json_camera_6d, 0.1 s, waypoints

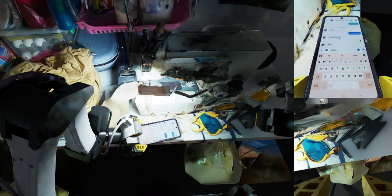R 359 64 490, 3 0 100, 99 10 -3, 37. L -19 137 620, 88 7 47, 19 85 -49, 79. Camera 639, 3 -50 -87
{"right": {"position": [0.359, 0.064, 0.490], "rotation": [0.104, -0.995, -0.003, 0.994, 0.104, -0.030], "gripper": 0.037}, "left": {"position": [-0.019, 0.137, 0.620], "rotation": [0.433, -0.522, -0.735, 0.191, 0.850, -0.491], "gripper": 0.079}}

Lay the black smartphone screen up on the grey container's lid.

{"right": {"position": [0.358, 0.064, 0.490], "rotation": [0.107, -0.994, -0.003, 0.994, 0.107, -0.033], "gripper": 0.037}, "left": {"position": [-0.016, 0.133, 0.610], "rotation": [0.407, -0.514, -0.755, 0.165, 0.854, -0.493], "gripper": 0.039}}
